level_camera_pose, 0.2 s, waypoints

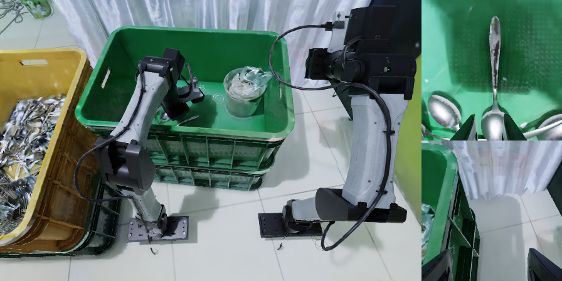R 273 419 458, 4 62 78, 100 0 -5, 59. L -126 634 453, 3 99 15, 54 11 -83, 21. Camera 941, -2 87 48, 100 2 0
R568605365504562578600500495059 L469659363503599515554511417021

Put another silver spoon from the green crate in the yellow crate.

R568605365503562578600500496060 L468668363500600503555503417022
